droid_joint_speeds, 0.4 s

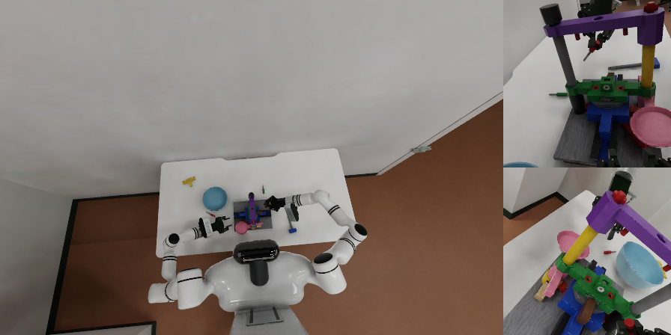R joints 25 83 59 75 113 -57 52, 320 -83 157, 9 77 -63, 76 35 54, 10. L joints 9 -99 98 88 -91 -67 100, 250 141 116, 27 -74 -61, -96 -21 -16, 33. Camera 74 11 1396, 36 -2 -93, -10 -100 -1

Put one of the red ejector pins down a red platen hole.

[-0.12, 0.08, 0.00, -0.06, 0.24, -0.08, 0.35, 1.00, 0.00, 0.00, 0.00, 0.00, 0.00, 0.00, 0.00, 0.41]
